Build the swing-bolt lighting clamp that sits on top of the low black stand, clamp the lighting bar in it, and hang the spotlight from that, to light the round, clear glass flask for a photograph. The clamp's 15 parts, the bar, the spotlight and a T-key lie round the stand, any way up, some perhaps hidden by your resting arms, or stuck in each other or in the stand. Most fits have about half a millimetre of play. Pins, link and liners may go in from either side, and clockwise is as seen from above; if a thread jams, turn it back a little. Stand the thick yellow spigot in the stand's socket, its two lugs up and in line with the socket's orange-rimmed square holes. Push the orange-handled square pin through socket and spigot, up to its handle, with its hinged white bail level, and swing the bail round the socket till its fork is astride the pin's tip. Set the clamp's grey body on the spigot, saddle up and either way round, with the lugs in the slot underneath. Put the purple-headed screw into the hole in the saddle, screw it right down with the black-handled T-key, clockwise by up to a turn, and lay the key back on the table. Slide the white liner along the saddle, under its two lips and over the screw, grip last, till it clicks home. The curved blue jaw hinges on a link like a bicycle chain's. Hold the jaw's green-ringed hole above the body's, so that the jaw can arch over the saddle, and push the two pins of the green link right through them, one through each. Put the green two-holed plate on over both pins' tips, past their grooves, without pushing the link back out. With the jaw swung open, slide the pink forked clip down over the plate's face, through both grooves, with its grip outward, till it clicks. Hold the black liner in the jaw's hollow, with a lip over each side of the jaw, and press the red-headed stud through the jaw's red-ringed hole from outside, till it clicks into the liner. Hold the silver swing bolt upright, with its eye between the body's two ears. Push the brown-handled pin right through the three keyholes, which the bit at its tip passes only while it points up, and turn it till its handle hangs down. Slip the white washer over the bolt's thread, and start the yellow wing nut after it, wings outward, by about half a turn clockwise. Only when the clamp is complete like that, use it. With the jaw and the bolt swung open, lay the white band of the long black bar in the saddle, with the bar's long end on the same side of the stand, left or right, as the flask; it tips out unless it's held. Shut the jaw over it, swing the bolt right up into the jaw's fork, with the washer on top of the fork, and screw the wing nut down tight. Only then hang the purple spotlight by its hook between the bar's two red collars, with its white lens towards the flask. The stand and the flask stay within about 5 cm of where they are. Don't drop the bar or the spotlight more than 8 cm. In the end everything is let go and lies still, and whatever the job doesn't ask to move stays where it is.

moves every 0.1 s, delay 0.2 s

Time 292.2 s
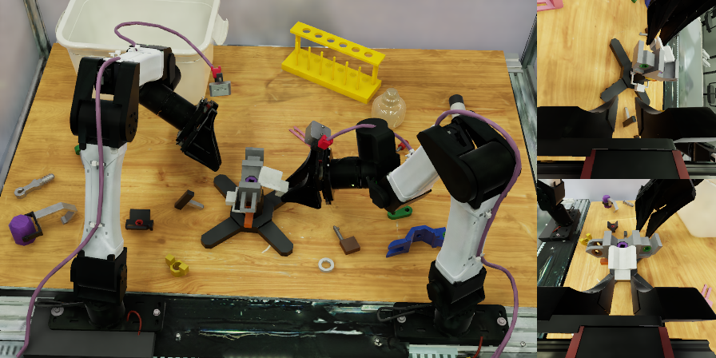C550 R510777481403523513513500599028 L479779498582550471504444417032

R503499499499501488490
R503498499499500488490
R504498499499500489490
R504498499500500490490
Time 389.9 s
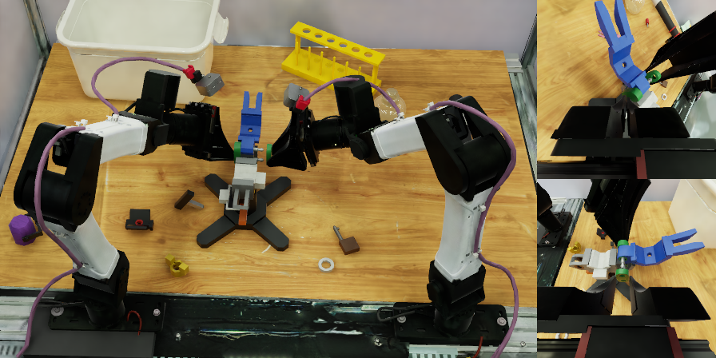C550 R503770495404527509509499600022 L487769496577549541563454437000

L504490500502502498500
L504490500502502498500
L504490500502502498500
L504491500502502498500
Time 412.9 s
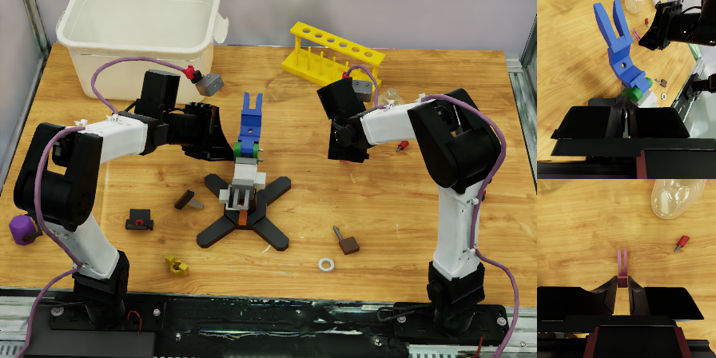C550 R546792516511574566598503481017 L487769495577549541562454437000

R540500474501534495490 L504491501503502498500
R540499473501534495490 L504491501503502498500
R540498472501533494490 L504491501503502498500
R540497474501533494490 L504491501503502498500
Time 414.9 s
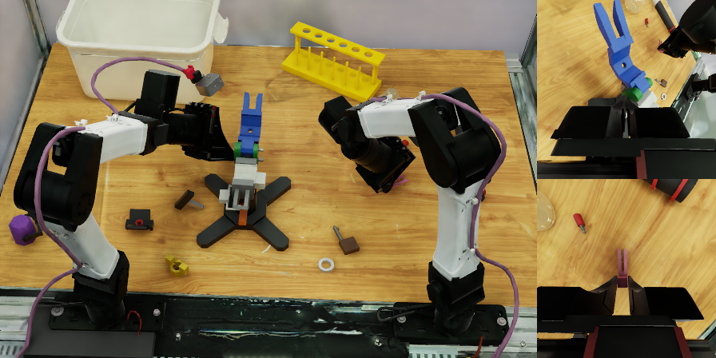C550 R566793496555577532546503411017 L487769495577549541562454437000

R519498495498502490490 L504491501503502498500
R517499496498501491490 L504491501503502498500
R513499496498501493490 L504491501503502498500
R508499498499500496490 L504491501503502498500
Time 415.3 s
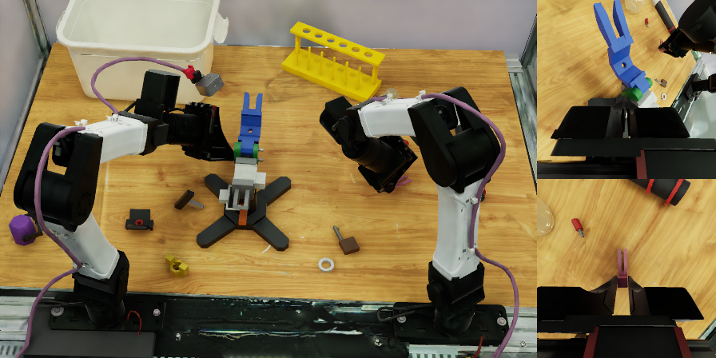C550 R568793496559575530545501411017 L487769495577549541562454437000

R504499499 L504491501503502498500
L504491501503502498500
L504491501503502498500
L504491501503502498500
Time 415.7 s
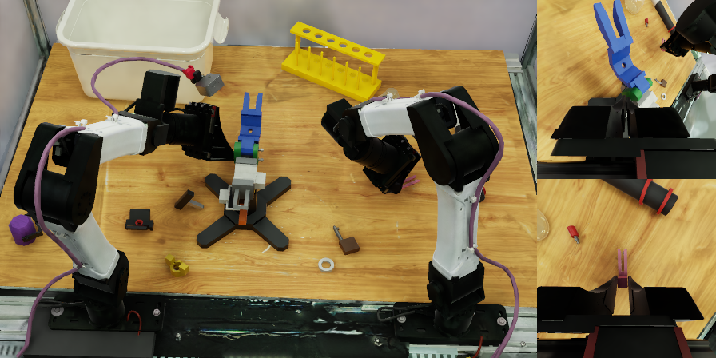C550 R571793495562572530544498410017 L487769495577549541562454437000

L504491501503502498500
L504491501503502498500
L504491501503502498500
L504491501503502498500
L504491501503502498500
L504491501503502498500
L504491501503502498500
L504491501503502498500
L504491501503502498500
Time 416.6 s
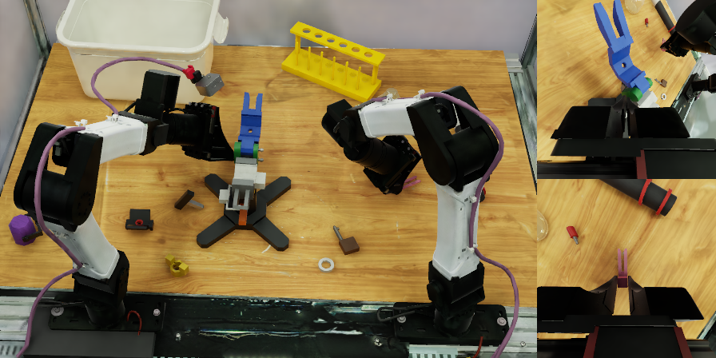C550 R571793495563572529545498411017 L487769495577549541562454437000

L504491501503502498500
R498500501 L504491501503502498500
L504491501503502498500
L504491501503502498500
R498505500 L504491501503502498500
R498509500501499500490 L504491501503502498500
R498512500 L504491501503502498500
R498513500 L504491501503502498500
R497512501 L504491501503502498500
R497513501 L504491501503502498500
R498514500 L504491501503502498500
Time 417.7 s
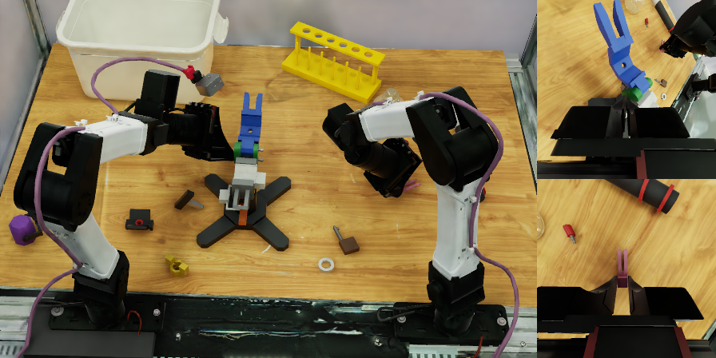C550 R571795495562572531545500411017 L487769495577549541562454437000

R498513500 L504491501503502498500
R498510500 L504491501503502498500
R498508500 L504491501503502498500
R498506499 L504491501503502498500
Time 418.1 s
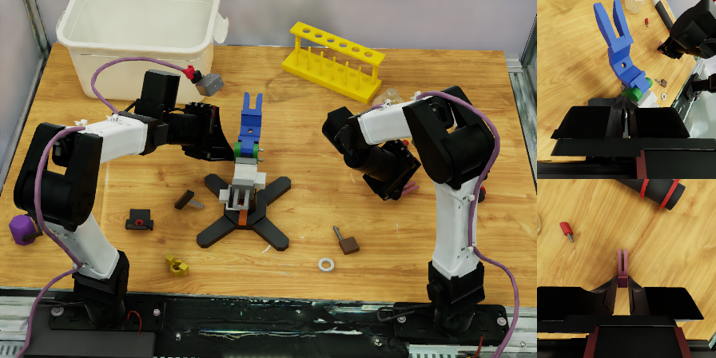C550 R571798495562572531545500411017 L487769495577549541562454437000

R499506498 L504491501503502498500
R499506498 L504491501503502498500
R499505498 L504491501503502498500
R499504499 L504491501503502498500
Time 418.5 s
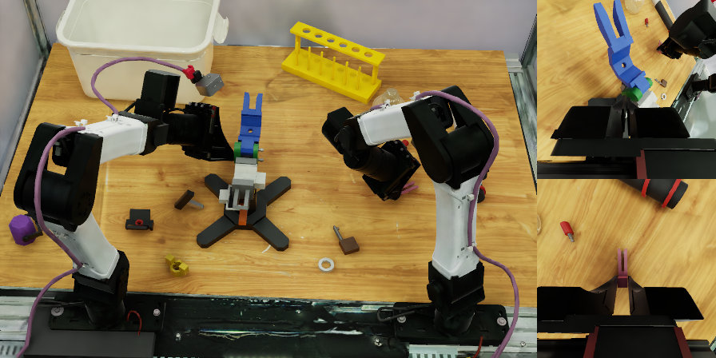C550 R571798495562572531545500411017 L487769495577549541562454437000

R500502499 L504491501502502498500
L504491501503502498500
R499500500500499500522 L504491501503502498500
R499500500500499500522 L504491501503502498500
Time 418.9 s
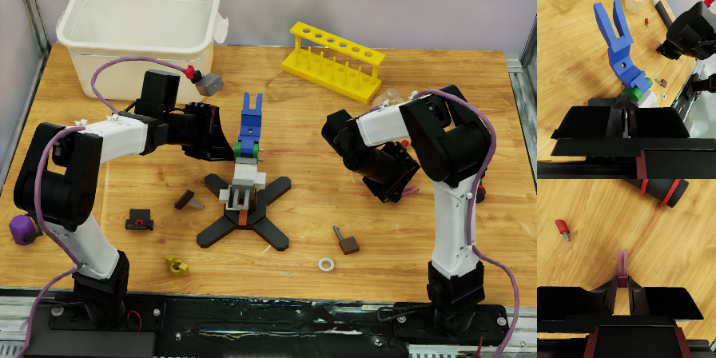C550 R571799495562572530545498411017 L487769495577549541562454437000

R499500500500499500520 L504491501503502498500
L504491501503502498500
L504491501503502498500
L504491501502502498500
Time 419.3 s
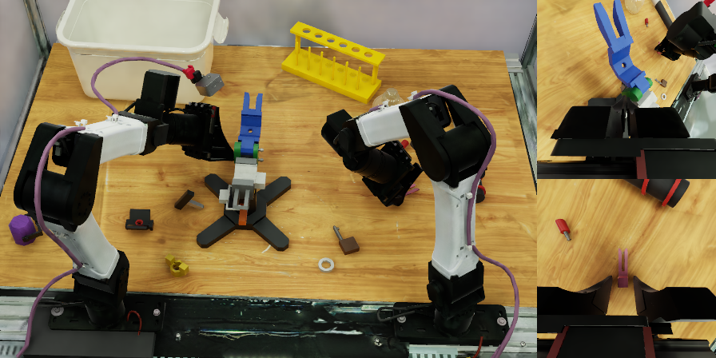C550 R571799495562572530545498411038 L487769495577549541562454437000

L504491501503502498500
L504491501503502498500
L504491501503502498500
L504491501503502498500
L504491501503502498500
L504491501503502498500
L504491501503502498500
L504491501503502498500
L504491501503502498500
R494478496 L504491501503502498500
R487457493 L504491501503502498500
R488457494494495499500 L504491501503502498500
R492463498490492499500 L504491501503502498500
R502480496484488498500 L504491501503502498500
R505491492479485497500 L504491501503502498500
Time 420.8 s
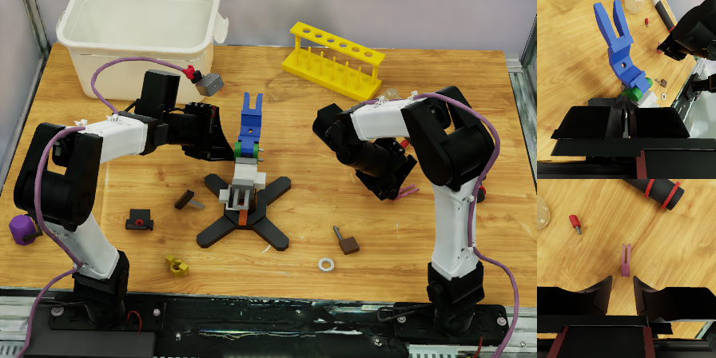C550 R566790495561573533552495415038 L487769495577549541562454437000

R505494494477483498500 L504491501503502498500
R502494498478481499500 L504491501503502498500
R501495499478480499500 L504491501503502498500
R501498498477479499500 L504491501503502498500
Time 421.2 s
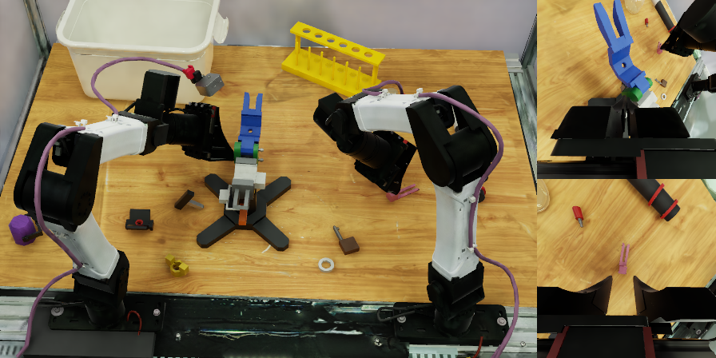C550 R567788494559576529562480424038 L487769495577549541562454437000

R501498498477479499500 L504491501503502498500
R501498498478479499500 L504491501503502498500
R501497499479478500500 L504491501503502498500
R501497499479478500500 L504491501503502498500
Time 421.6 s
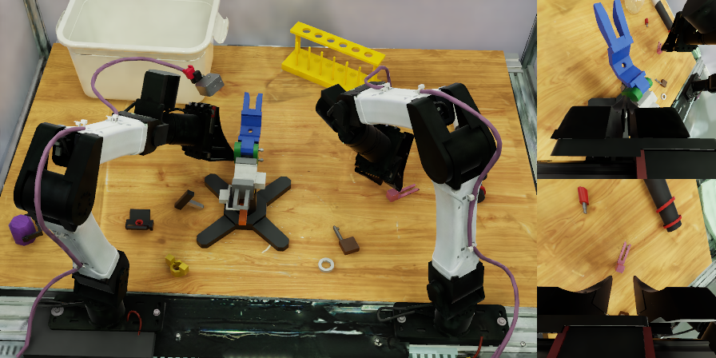C550 R567788494555579525575466444038 L487769495577549541562454437000

R501497500479478501500 L504491501503502498500
R500497500480478501500 L504491501503502498500
R500497500480477501500 L504491501503502498500
R500497500481477502500 L504491501503502498500
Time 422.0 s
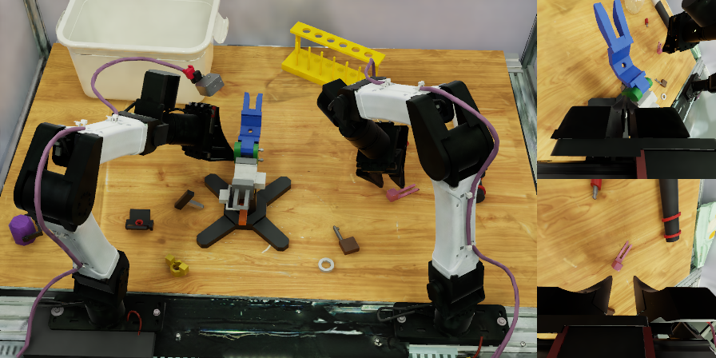C550 R567788494551583522584456468038 L487769495577549541562454437000

R500497500481477502500 L504491501503502498500
R500497501482477503500 L504491501503502498500
R500497501482477503500 L504491501503502498500
R500497501483476503500 L504491501503502498500
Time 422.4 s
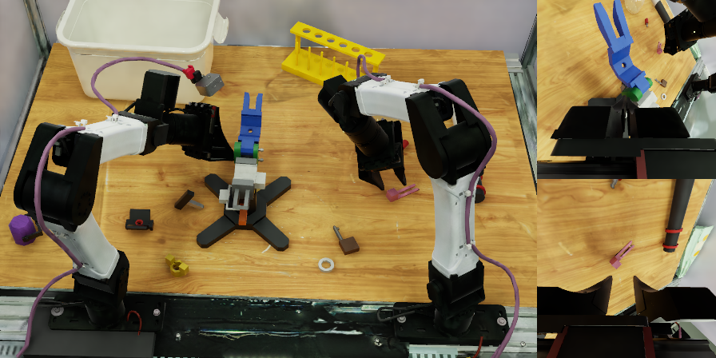C550 R567788493547587519588453498038 L487769495577549541562454437000

R500497501483476503500 L504491501503502498500
R499497501484476504500 L504491501503502498500
R499496502484476504500 L504491501503502498500
R499496503485476505500 L504491501503502498500
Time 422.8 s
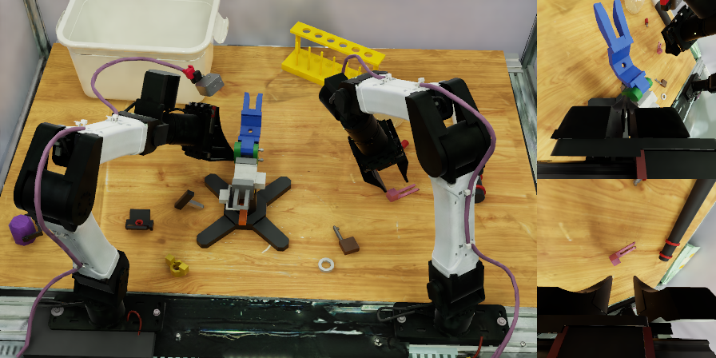C550 R567787493543589516586455523038 L487769495577549541562454437000

R499496503485475505500 L504491501503502498500
R499497502485475505500 L504491501503502498500
R499497502486475505500 L504491501503502498500
R498497502486475506500 L504491501503502498500
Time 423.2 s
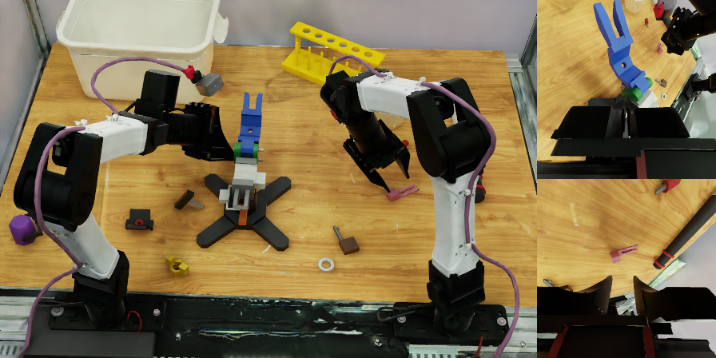C550 R568787493537592513577462551038 L487769495577549541562454437000

R498496503487475506500 L504491501503502498500
R498496503488475507500 L504491501503502498500
R498495503488474507500 L504491501503502498500
R498494502489474508500 L504491501503502498500
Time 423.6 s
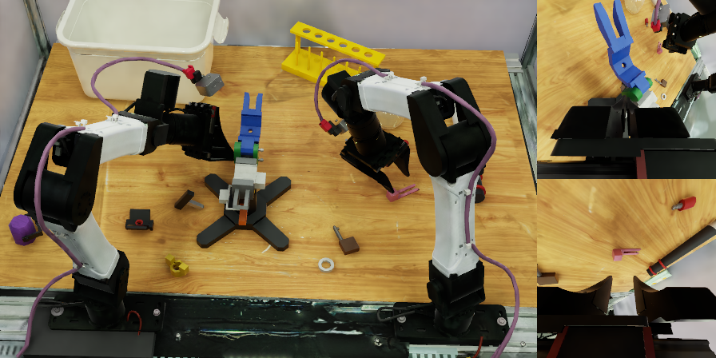C550 R568787493533594510564470570038 L487769495577549541562454437000

R498494502490474508500 L504491501503502498500
R498493501490474508500 L504491501503502498500
R498492500491473508500 L504491501503502498500
R499491499492473509500 L504491501503502498500
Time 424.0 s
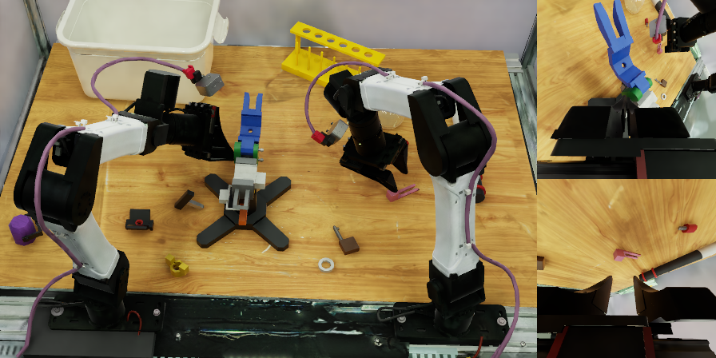C550 R567788494527596507543482589038 L487769495577549541562454437000

R499491498492473509500 L504491501503502498500
R499492498492473509500 L504491501503502498500
R498493498493473509500 L504491501503502498500
R498494497492473509500 L504491501503502498500
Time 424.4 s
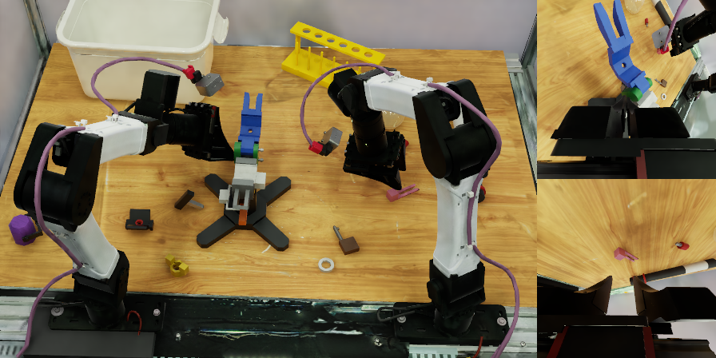C550 R568787494522597506522489597038 L487769495577549541562454437000

R498494497493473510500 L504491501503502498500
R498493499494473510500 L504491501503502498500
R498493498494472510500 L504491501503502498500
R496493498495472511500 L504491501503502498500
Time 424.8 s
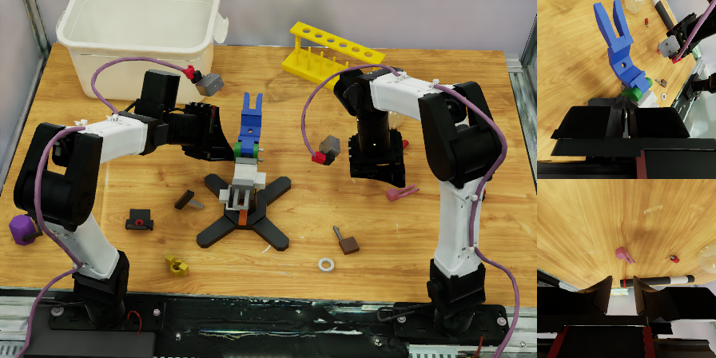C550 R568786494516599504497496600038 L487769495577549541562454437000

R496494498495472511500 L504491501503502498500
R496494497495472511500 L504491501503502498500
R496498497497477510500 L504491501503502498500
R495501497497482509500 L504491501503502498500
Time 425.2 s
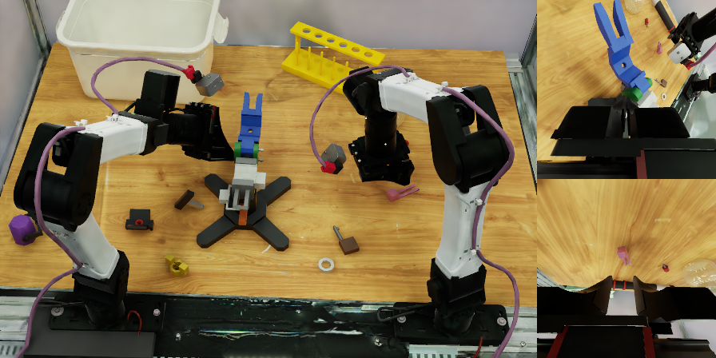C550 R568786494509600503468500595038 L487769495577549541562454437000

R495504497498487508500 L504491501503502498500
R494505500499490508500 L504491501503502498500
R494505501500492508500 L504491501503502498500
R494502502501495507500 L504491501503502498500
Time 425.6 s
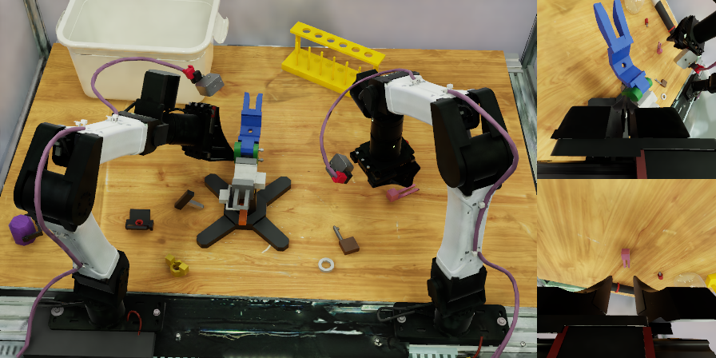C550 R569787493507600500456503590038 L487769495577549541562454437000

R494499502501498507500 L504491501503502498500
R494497502501500506500 L504491501503502498500
R495496501501501506500 L504491501503502498500
R495496501501501506500 L504491501503502498500
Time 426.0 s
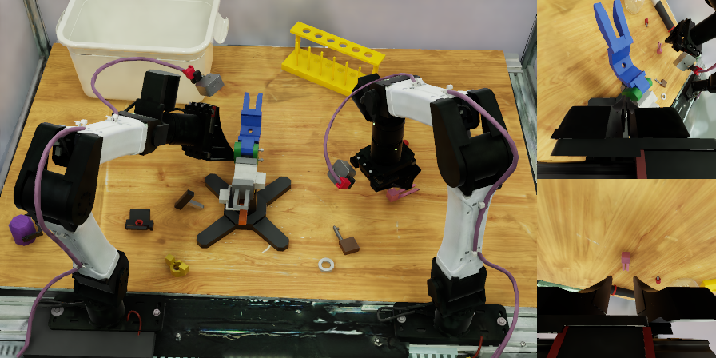C550 R568789493506600500451503587038 L487769495577549541562454437000

R495496501501501506500 L504491501503502498500
R496496500501501505500 L504491501503502498500
R497497500500501504500 L504491501503502498500
R498498500 L504491501503502498500
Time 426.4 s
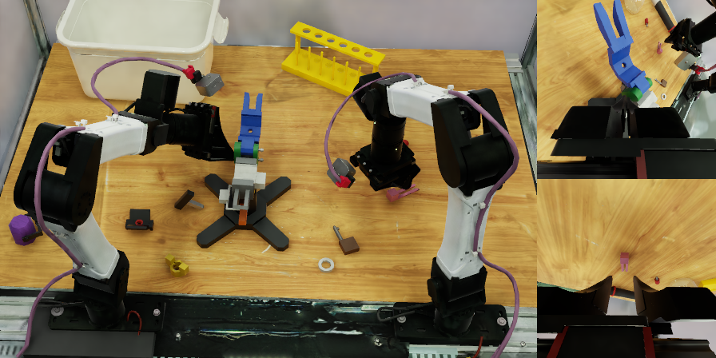C550 R568788493502600501452501588038 L487769495577549541562454437000

L504491501503502498500
L504491501503502498500
L504491501503502498500
L504491501503502498500
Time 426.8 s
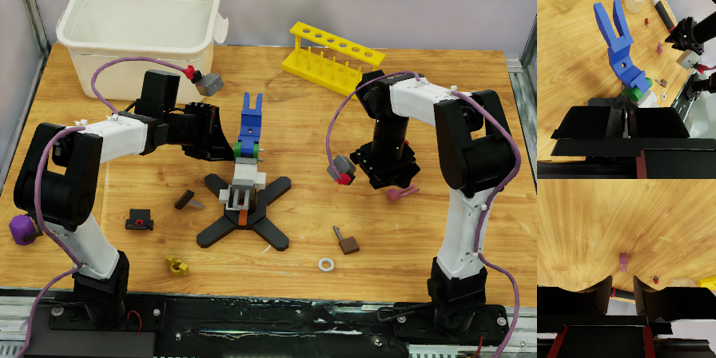C550 R567788493500600501452499588038 L487769495577549541562454437000

R501509501 L504491501503502498500
R501516502500501500500 L504491501503502498500
R501522502 L504491501503502498500
R502525501499502500500 L504491501503502498500
R501524501 L504491501503502498500
R501521501 L504491501503502498500
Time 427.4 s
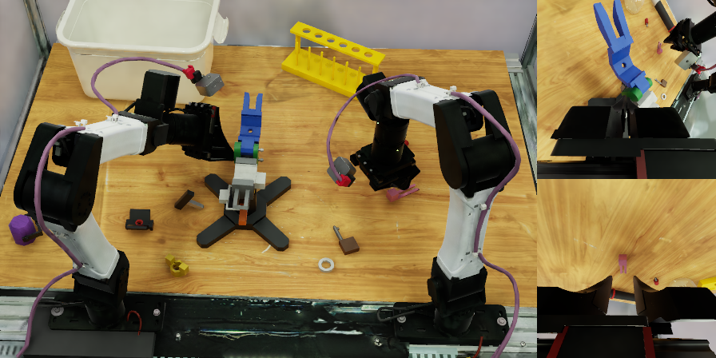C550 R567791494499600501453499588038 L487769495577549541562454437000

R500519500 L504491501503502498500
R500519499 L504491501503502498500
R500519499 L504491501503502498500
R501519498 L504491501503502498500
